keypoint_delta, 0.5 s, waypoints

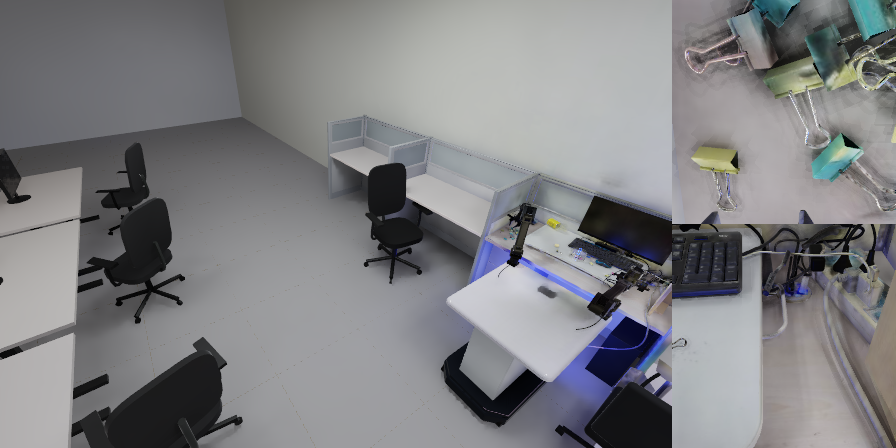R 1907 1382 1489, 81 34 49, 52 0 -86, 69. L 1548 1495 2305, -14 95 27, 64 29 -71, 29. Camera 1573, 0 54 84, 100 0 0

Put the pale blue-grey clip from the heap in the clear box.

R500500500498500504503500496 L526500529439488519535492528
